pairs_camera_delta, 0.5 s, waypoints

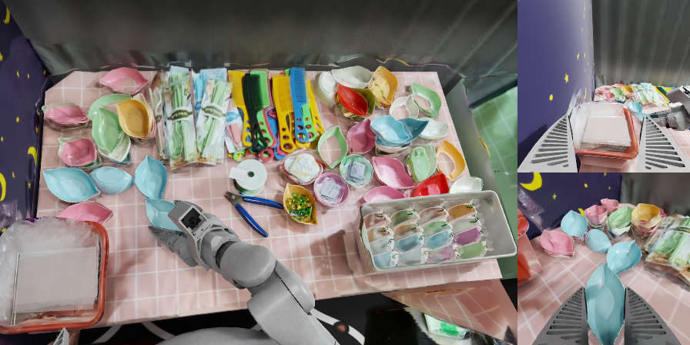R -198 97 929, -61 -19 77, 65 -68 34, 66. L -344 241 611, -15 -72 68, 99 -8 13, 119. Camera 941, 10 -37 -92

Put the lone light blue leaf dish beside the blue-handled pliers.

R: position x=+17 y=-8 z=-28 rotation rx=-0.5 ry=+0.0 rz=-0.1 grip=-5
